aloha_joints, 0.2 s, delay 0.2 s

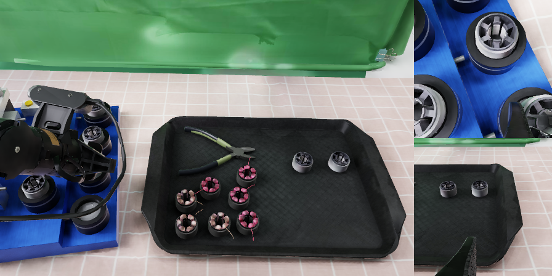R joints 0 -3 2 4 22 -3, 174 -293 138, 95 2 -31, 3 -100 0, 100. L joints -13 91 -46 -1 12 0, 372 211 86, 57 -13 -81, -23 -97 0, 35. Camera 17 28 521, 68 -2 -73, 0 -100 2
[-0.236, 1.586, -0.796, -0.013, 0.216, 0.003, 0.35, -0.007, -0.045, 0.043, 0.064, 0.388, -0.050, 1.00]

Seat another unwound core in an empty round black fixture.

[-0.232, 1.625, -0.793, -0.056, 0.211, 0.049, 0.25, -0.007, -0.045, 0.043, 0.064, 0.388, -0.050, 1.00]
